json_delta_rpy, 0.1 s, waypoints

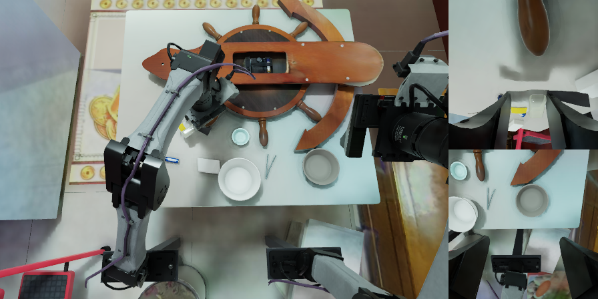R 271 -275 318, 49 0 -87, -3 -100 -1, 87. L 400 79 67, -3 -1 -100, -81 -59 3, 41. Camera 148 -1 768, 23 -1 -97, -1 -100 1

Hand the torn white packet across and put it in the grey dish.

{"right": {"position": {"x": -0.1, "y": 0.0, "z": 0.0}}, "left": {"position": {"x": -8.8, "y": -14.7, "z": 8.2}, "rotation": {"roll": -1.3, "pitch": 1.0, "yaw": 14.5}, "grip": 0.00}}
